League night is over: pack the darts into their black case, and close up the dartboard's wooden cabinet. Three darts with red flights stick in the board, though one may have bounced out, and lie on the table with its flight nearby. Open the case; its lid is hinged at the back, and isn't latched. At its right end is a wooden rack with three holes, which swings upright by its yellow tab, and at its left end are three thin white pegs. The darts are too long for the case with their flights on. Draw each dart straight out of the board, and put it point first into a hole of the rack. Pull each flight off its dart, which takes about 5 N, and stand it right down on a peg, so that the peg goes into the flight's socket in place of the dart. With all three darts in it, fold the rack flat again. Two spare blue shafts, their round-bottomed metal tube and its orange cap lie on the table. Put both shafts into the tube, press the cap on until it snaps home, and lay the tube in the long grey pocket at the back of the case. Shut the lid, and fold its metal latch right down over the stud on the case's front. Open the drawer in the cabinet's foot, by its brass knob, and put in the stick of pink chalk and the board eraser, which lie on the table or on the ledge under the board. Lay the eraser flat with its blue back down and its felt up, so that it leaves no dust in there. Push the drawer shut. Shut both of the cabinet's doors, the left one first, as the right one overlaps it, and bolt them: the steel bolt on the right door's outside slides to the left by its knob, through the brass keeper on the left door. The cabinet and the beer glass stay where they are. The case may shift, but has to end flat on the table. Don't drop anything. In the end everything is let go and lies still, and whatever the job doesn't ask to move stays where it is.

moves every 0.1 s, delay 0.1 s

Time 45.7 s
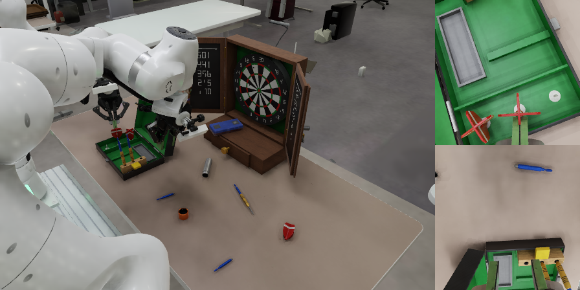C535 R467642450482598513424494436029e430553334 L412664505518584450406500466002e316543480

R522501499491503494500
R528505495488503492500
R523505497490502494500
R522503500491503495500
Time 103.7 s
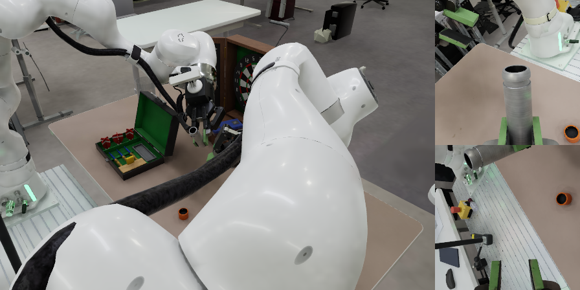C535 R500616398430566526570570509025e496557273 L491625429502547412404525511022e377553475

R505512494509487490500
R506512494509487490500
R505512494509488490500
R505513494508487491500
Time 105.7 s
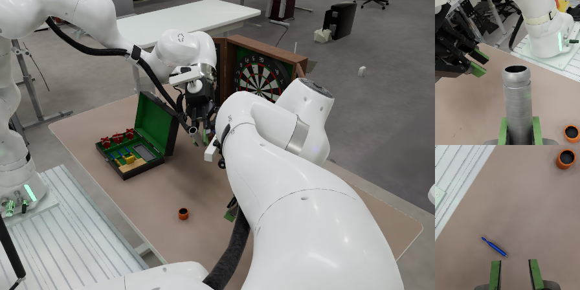C535 R509644385461592504520504598025e506566267 L491625429502547412404525511022e377553475

R503509497503488495500
R503507498502490496500
R503504499502495498500
R501504499501495498500
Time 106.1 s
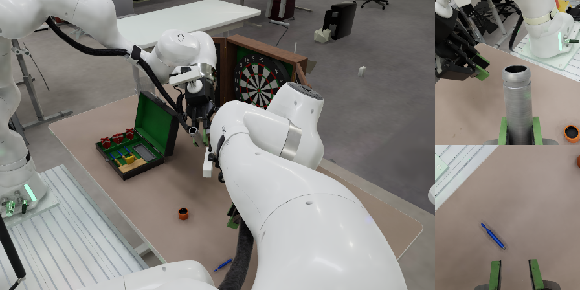C535 R510647384467594501502500600025e508567267 L491625429502547412404525511022e377553475

R502505498502493498500
R502507498502491497500
R503506499502491497500
R501503500501495498500
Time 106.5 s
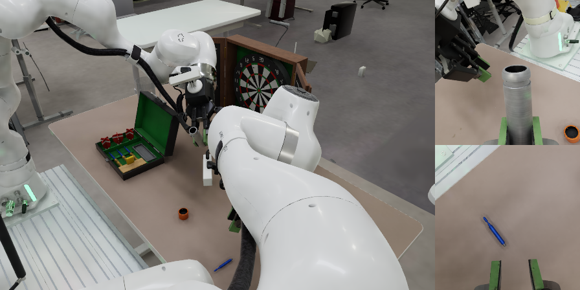C535 R511650383470595499491498600025e509568267 L491625429502547412404525511022e377553475

hold
hold
hold
R502505498501493498500
R503511496502485496500
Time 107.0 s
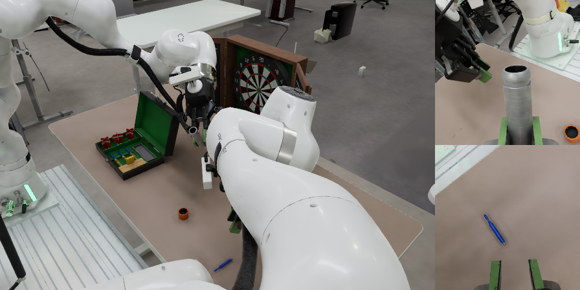C535 R511651383471596498486498599025e509568267 L491625429502547412404525511022e377553475

R503514495502482495500
R503513497502482495500
R502508498501490497500
R501507498500492498500
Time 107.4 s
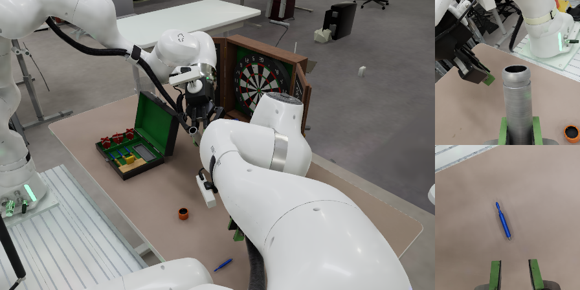C535 R512656381478597494462497593025e511569268 L491625429502547412404525511022e377553475

R502507498501489498500
R501509498500489498500
R500505499500494499500
R501504500500494499500
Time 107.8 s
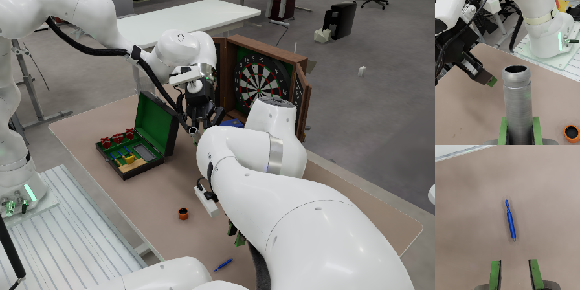C535 R513659380482598491449498586025e513570269 L491625429502547412404525511022e377553475

R501506499500492498500
R501508498500491498500
R500508498500491498500
R501504500500495499500
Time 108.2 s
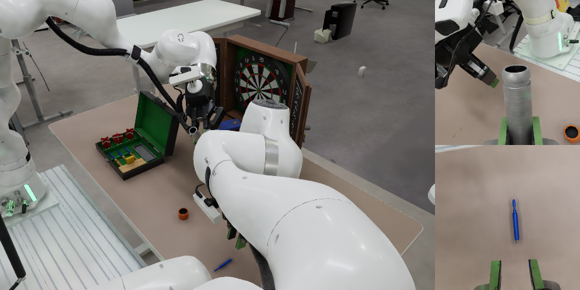C535 R513661380485598489440500580025e514570269 L491625429502547412404525511022e377553475

hold
hold
hold
hold
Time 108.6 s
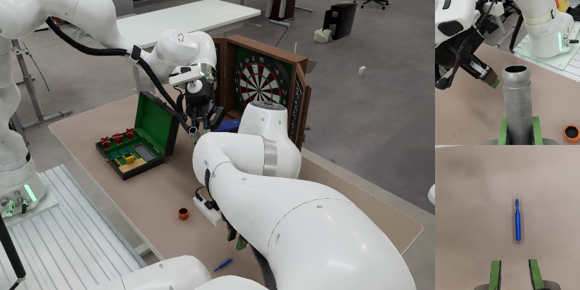C535 R513661380486598489438500578025e515570270 L491625429502547412404525511022e377553475

R495513500
R491522500
R492520500
R497514500
R500513499
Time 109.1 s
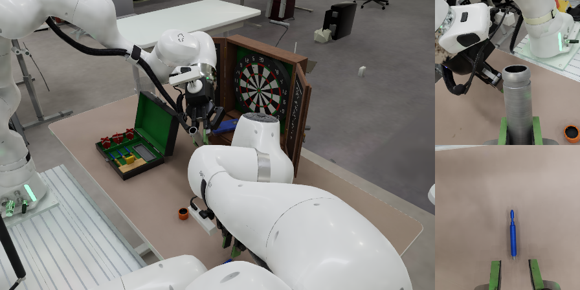C535 R510668379486598489438500578025e515569271 L491625429502547412404525511022e377553475

R498516499
R498512500
R499506500
R499505500
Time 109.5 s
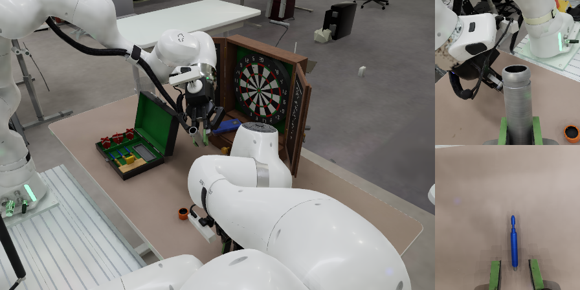C535 R510673379486598489438500578025e516569273 L491625429502547412404525511022e377553475

R499506499
R499508499
R499507500
R499506500
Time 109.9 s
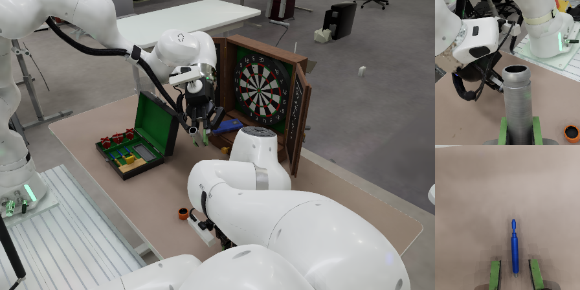C535 R510676378486598489438500578025e516568273 L491625429502547412404525511022e377553475

R500505500
R500503500501500500476e503504498
R500501500501500500476e503505497
R499501500500500500478
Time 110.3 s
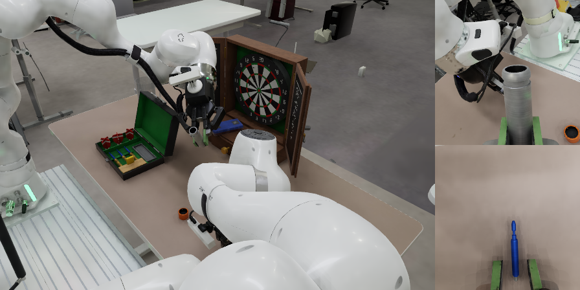C535 R510677379486598489438500578017e516568274 L491625429502547412404525511022e377553475

R498502499500500500488
R499499499500500500495
R499499499500500500495
R500499499500500500495
hold
R499484499500501500495
R499469500500503500495
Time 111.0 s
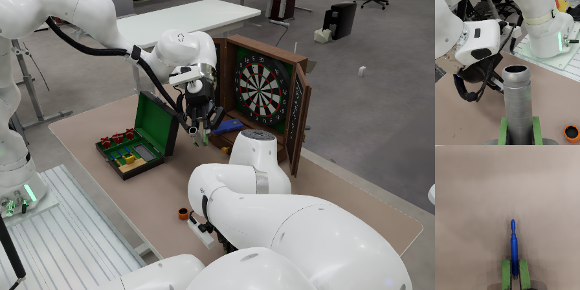C535 R510676379486598490438500579006e516569272 L491625429502547412404525511022e377553475

R499468500500510501495
R498478500500517502495
R496486501500519502495
R495484503501518502495
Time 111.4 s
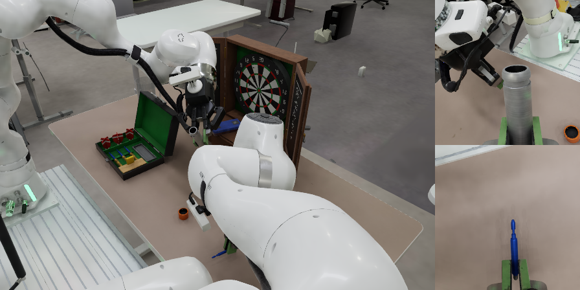C535 R509666379483598492454499589006e513571268 L491625429502547412404525511022e377553475

R495485503500518503495
R495485503500518503495
R496485503500518503495
R495485503500518503495
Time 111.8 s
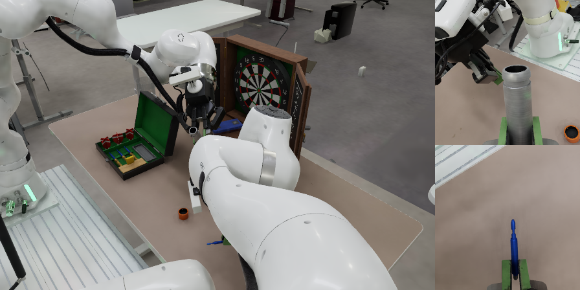C535 R508660381478597498480498598006e509570265 L491625429502547412404525511022e377553475

R495486503499518504495
R495486504499518504495
R495485504499518504495
R495486503498518504495
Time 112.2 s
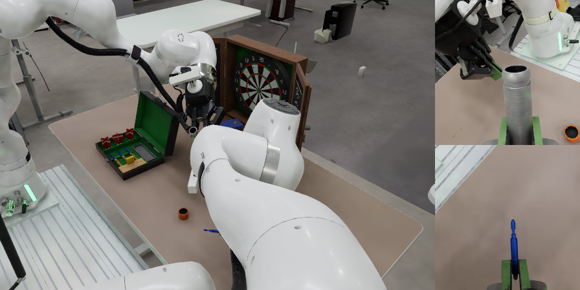C535 R506654383472596503508499600006e506570263 L491625429502547412404525511022e377553475

R495486503498518505495
R495485505498518505495
R495486505498518505495
R495486504497517505495
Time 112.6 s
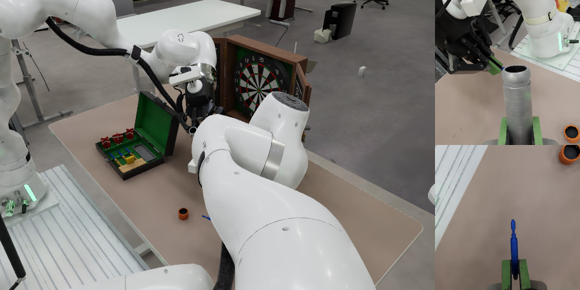C535 R504648384467594509535504594006e503569262 L491625429502547412404525511022e377553475

R495487504497517505495
R495486505497517505495
R495486505497517506495
R495486504496517506495
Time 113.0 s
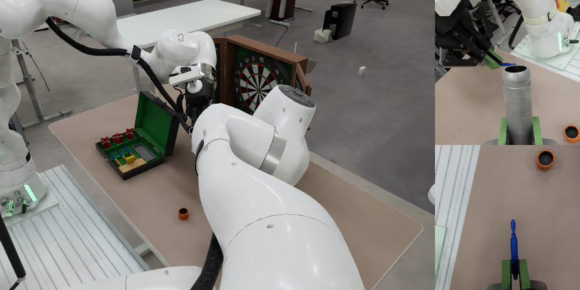C535 R502643386462592514558512581006e499568261 L491625429502547412404525511022e377553475

R495486504496517506495e486492501
R494487504496517506495e485492501
R496487505496517507495
R495486505496516507495
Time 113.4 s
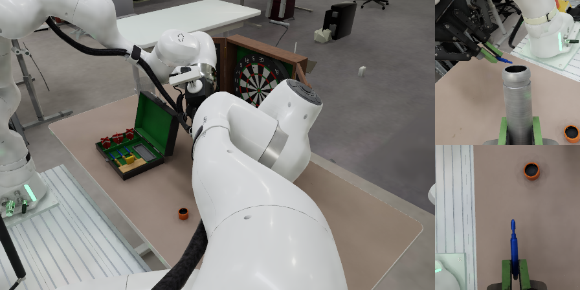C535 R500637388458589519575523562006e495566261 L491625429502547412404525511022e377553475

R494486506495516507495
R494487505495516507495
R495487505495516508495
R495486505495516508495
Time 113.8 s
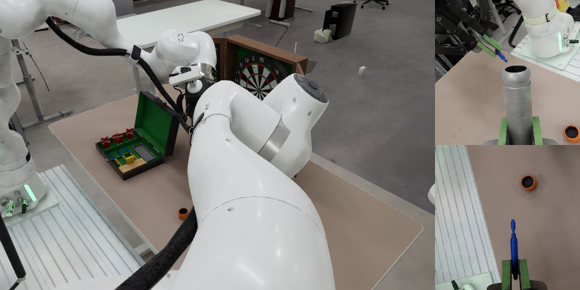C535 R498632391453585523584536540006e492564261 L491625429502547412404525511022e377553475

R495486505495516508495
R495487505494516508495
R495487505494515508495
R494487506494515508495
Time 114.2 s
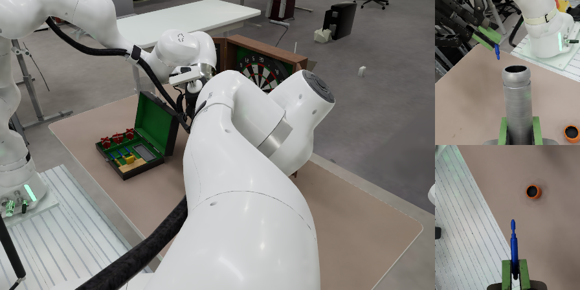C535 R496626393449581528586549515006e488563261 L491625429502547412404525511022e377553475

R494486506494515509495
R495487505494515509495
R495487506494514510495
R494487506493514510495
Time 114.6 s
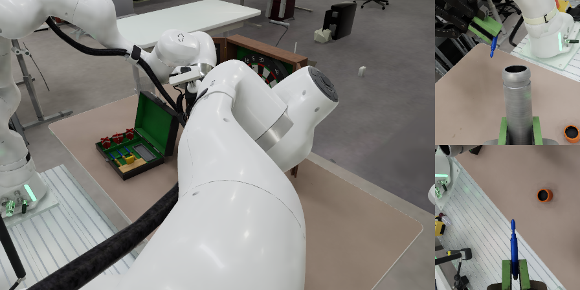C535 R494621396445577533579560491006e485561262 L491625429502547412404525511022e377553475

R495487506493514510495e489493506
R494487506493514509495
R494487506493513510495
R494487506492513510495
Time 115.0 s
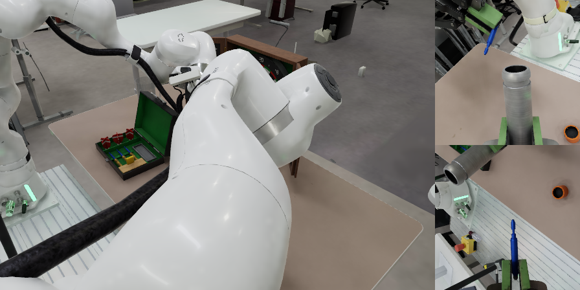C535 R492616399442572537565569468006e482559264 L491625429502547412404525511022e377553475

R495487506492513511495
R494487506492513510495
R494488506493512511495
R494488507492512511495
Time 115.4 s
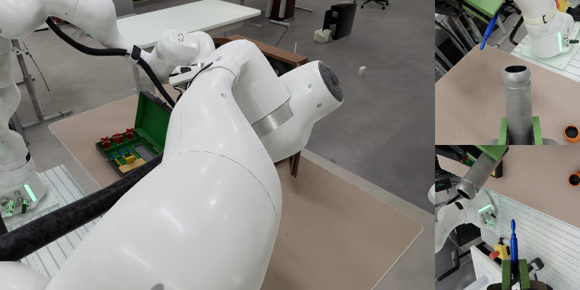C535 R490610401438567541545573448006e480557265 L491625429502547412404525511022e377553475

R494488508492512512495
R494487508492512511495
R496493504496507506495
R499498500
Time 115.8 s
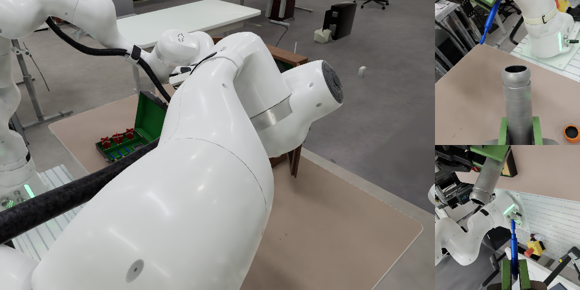C535 R487606404435562545523572434006e478556267 L491625429502547412404525511022e377553475

hold
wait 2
R497495503496505505495
R495490507493510511495
R494489510491511512495
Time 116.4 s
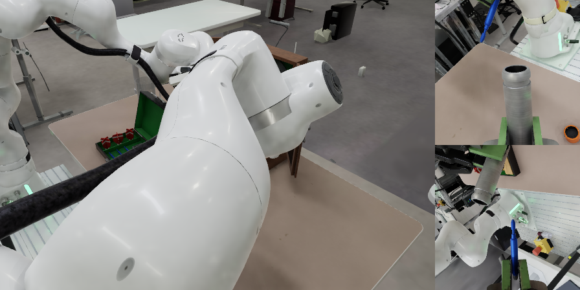C535 R487604405434560546515570430006e477556267 L491625429502547412404525511022e377553475

R494490510491511512495
R494490511491510512495
R494490512491510512495
R494494514494507508495
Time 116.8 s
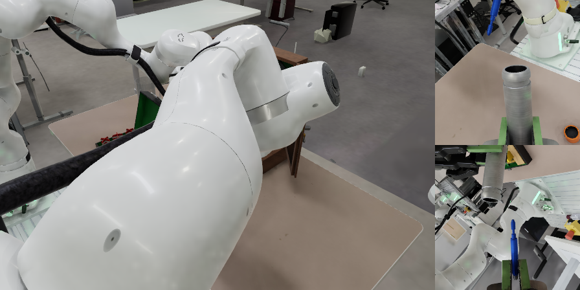C535 R484600409431553549490560421006e476554270 L491625429502547412404525511022e377553475

R494497515497504504495
R495499512498502503495
R497499510498501502495
R498499509498502502495
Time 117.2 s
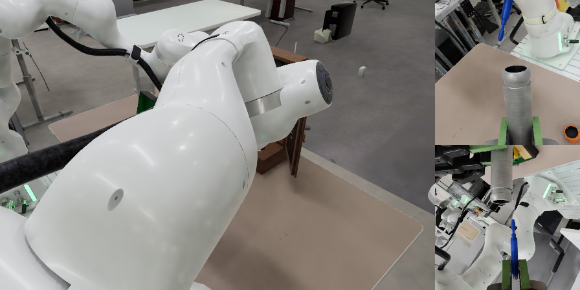C535 R482599414431551551481555419006e476552273 L491625429502547412404525511022e377553475

R497499508
R497500507499501502495
R497500507
R498499507499501501495
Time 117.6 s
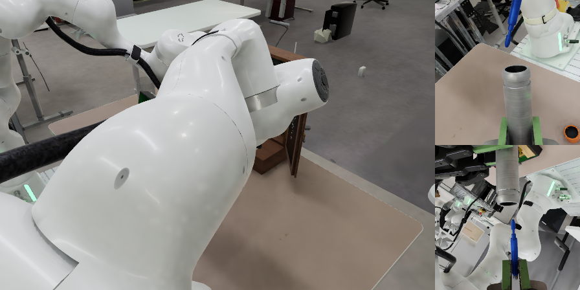C535 R481599417430551551478553418006e477551275 L491625429502547412404525511022e377553475

R499498504
hold
hold
hold
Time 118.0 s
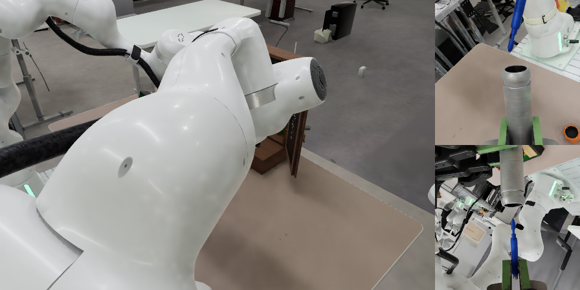C535 R481599418431550551477552418006e478550277 L491625429502547412404525511022e377553475

R502500500501497505495
R503500500502494510495
R506501500503492513495
R505501501503492511495
R504499500504492511495
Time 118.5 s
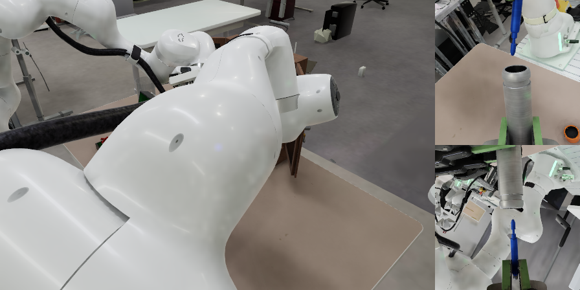C535 R482599418420539547477551417006e483548282 L491625429502547412404525511022e377553475

R505500500503493512495
R505503502502496507495
R503506504
R502507505
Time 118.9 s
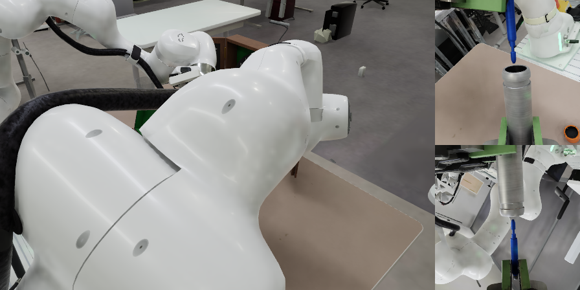C535 R484600418413527541477551417006e488546290 L491625429502547412404525511022e377553475

R503511506
R503511507
R501505505
R502503503
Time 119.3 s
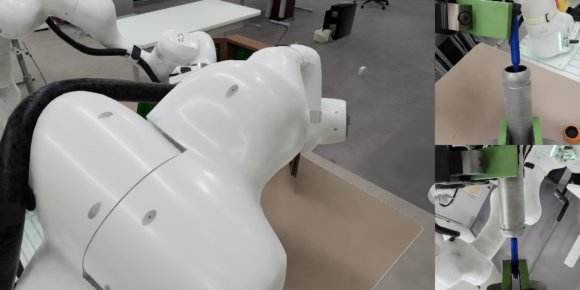C535 R485604420413527541477551417006e489545294 L491625429502547412404525511022e377553475

R502505502
R502507504
R501506504
R502505504
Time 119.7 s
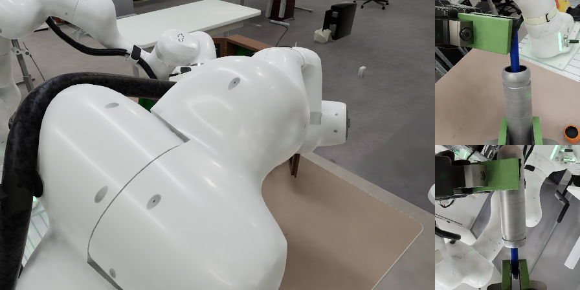C535 R486606422413528542477551417006e489544296 L491625429502547412404525511022e377553475

R501504502
R500502501
hold
hold
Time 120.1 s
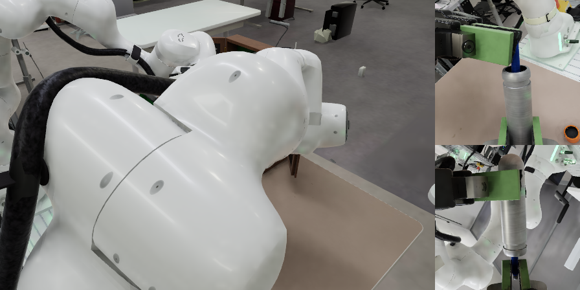C535 R486607422413527542477551417006e489544298 L491625429502547412404525511022e377553475

hold
R500500500500499500519
R500500500500500500519
R500500501500500500518
R500501500500500500509
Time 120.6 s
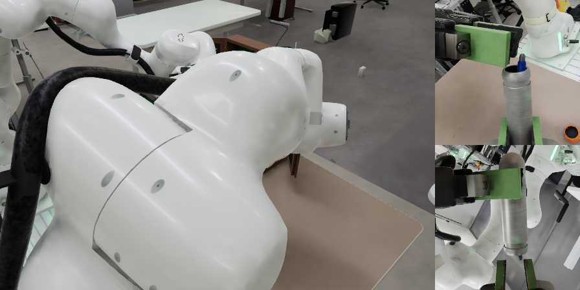C535 R486607422413527541477552417020e489544298 L491625429502547412404525511022e377553475

R500487492
R500474484
R502466476501499499500
R503470475502499498500
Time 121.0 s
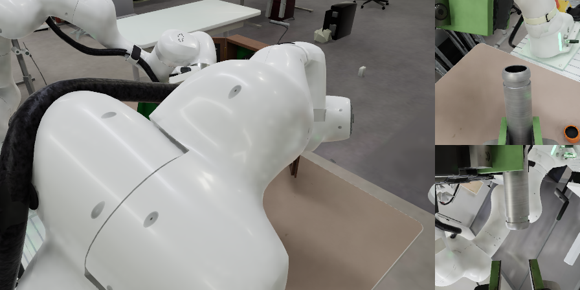C535 R486600419413527541477552418025e489545292 L491625429502547412404525511022e377553475

R509488480507496495500
R516499484513494492500
R519509486515492492500
R517510488514492492500
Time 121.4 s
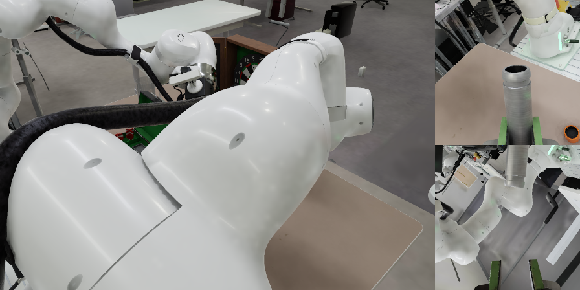C535 R491595410413528540487565425025e489548285 L491625429502547412404525511022e377553475

R516514490514493491530
R516515491514493491530
R513518491514492492527
R512519493514492492518
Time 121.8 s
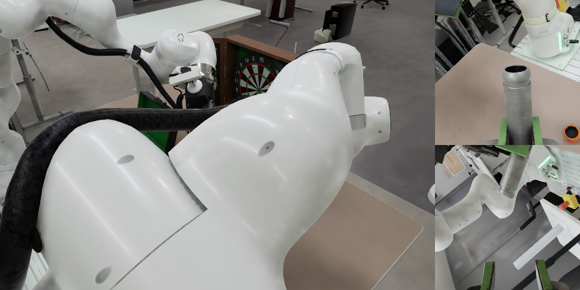C535 R498602406412531536506582444046e492548286 L491625429502547412404525511022e377553475

R511521494515493491509
R510521494515493491500
R508522495514493492500
R506523496514493492500
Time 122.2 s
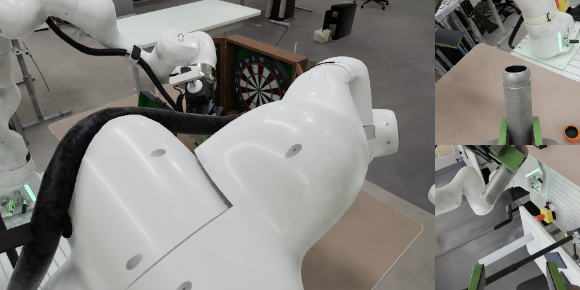C535 R502609404413534535520590462055e495549287 L491625429502547412404525511022e377553475

R506524497515493491500
R506524497515493491500e505500505
R504524498514493492500e506500505
R503525498514493492500
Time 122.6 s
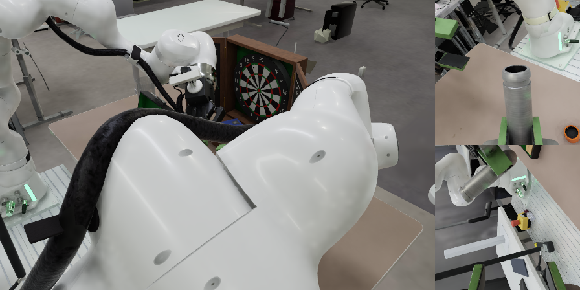C535 R504619402414537534535593486055e499550288 L491625429502547412404525511022e377553475

R502525499515493491500
R502524499515493491500
R501524499515493492500
R500524500515493492500
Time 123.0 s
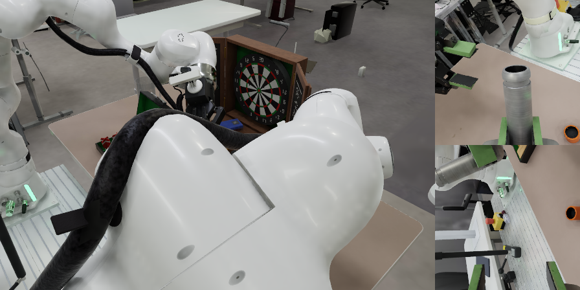C535 R505629402415541533547588511055e502551289 L491625429502547412404525511022e377553475

R500525501515493492500
R499524501514493491500
R498524501514494492500
R496523502515494492500
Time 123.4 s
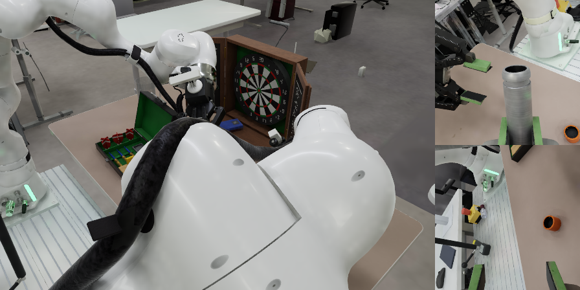C535 R505639402417544533555576535055e506553289 L491625429502547412404525511022e377553475

R496524502515493492500
R495524503515493491500
R494523504515493491500
R493522504515493492500
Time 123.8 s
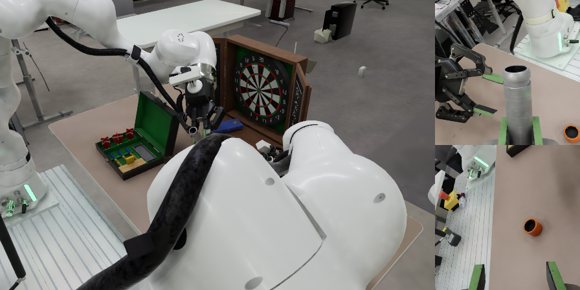C535 R503649403419547535558559556055e511556287 L491625429502547412404525511022e377553475

R493522504515493492500
R492522506515494492500
R489521506515494492500
R488520506515493492500
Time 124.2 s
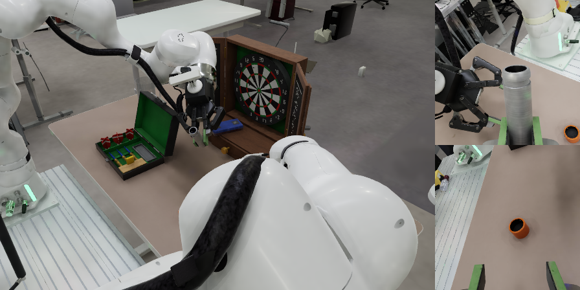C535 R499658405421548538557537573055e516560286 L491625429502547412404525511022e377553475

R488517506513494492500
R490513506511495493500
R491510505509496495500
R496505503505498498500
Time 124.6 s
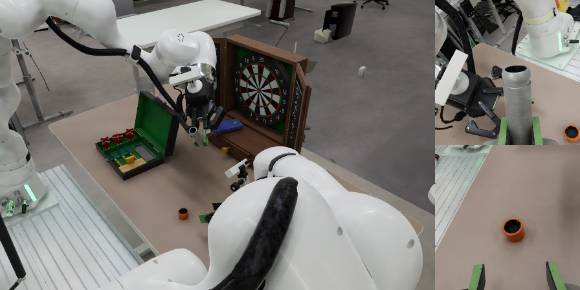C535 R495665407423550540553516583055e521565285 L491625429502547412404525511022e377553475

R496504503504499498500
R495503503505498497500
R493504503505498497500
R494504504505498497500
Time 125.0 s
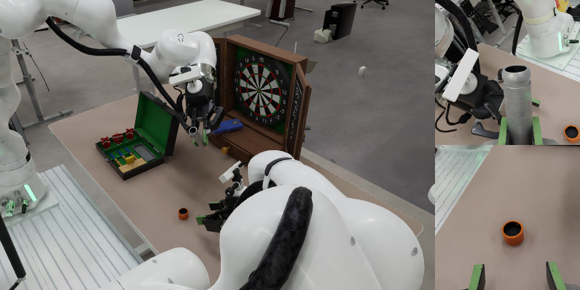C535 R492666408423550541551508586055e523567285 L491625429502547412404525511022e377553475

R496504503505498497500
R495504503505498497500
R496503502503499498500
R498501501
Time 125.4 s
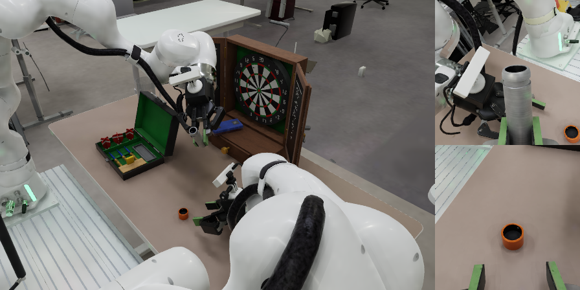C535 R490668409424550542548501587055e525568285 L491625429502547412404525511022e377553475

hold
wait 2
R489503507
R479505511
R478506512
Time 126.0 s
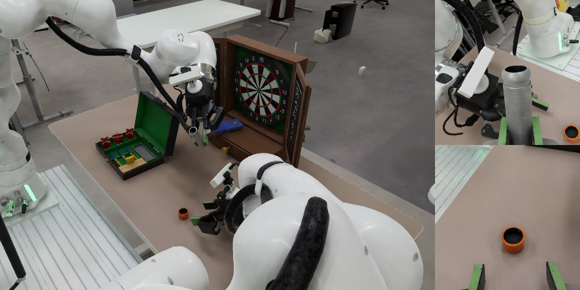C535 R487669411424550542548500588055e526569286 L491625429502547412404525511022e377553475

R486507509
R491506506
R489507506
R490506506
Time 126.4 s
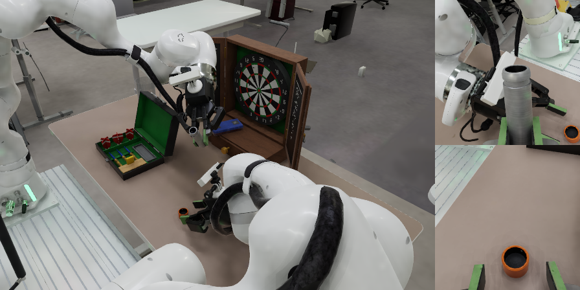C535 R481671414424550542548500588055e529571290 L491625429502547412404525511022e377553475

R496503504
R497502503
R496503503
R494504504
